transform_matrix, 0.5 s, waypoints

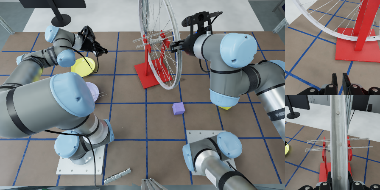R 358 -116 491, 72 26 -64, 35 -94 0, 24. L 541 255 256, 33 -62 -71, -90 -43 -4, 13. Camera -114 24 942, 46 0 -89, 0 -100 0
right matrix: 0.602 0.347 0.719 0.358 0.225 -0.938 0.264 -0.116 0.766 0.003 -0.643 0.491; gripper: 0.024
left matrix: 0.284 -0.901 0.329 0.541 -0.656 -0.433 -0.618 0.255 0.699 -0.040 -0.714 0.256; gripper: 0.013

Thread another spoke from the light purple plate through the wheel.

right matrix: 0.602 0.348 0.719 0.358 0.226 -0.937 0.265 -0.116 0.766 0.003 -0.643 0.490; gripper: 0.000
left matrix: 0.309 -0.899 0.311 0.475 -0.672 -0.437 -0.597 0.425 0.673 -0.025 -0.739 0.149
